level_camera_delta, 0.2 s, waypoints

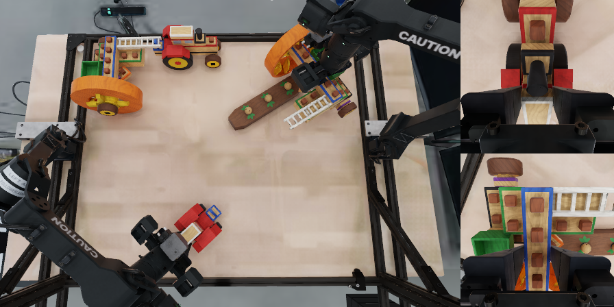R 234 652 332, -1 100 1, -85 0 -53, 32. L -115 687 -78, 37 87 34, -68 0 73, 31. Camera 805, 0 98 20, 100 0 0

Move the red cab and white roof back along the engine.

R500500500500500500468 L502473502500500500469
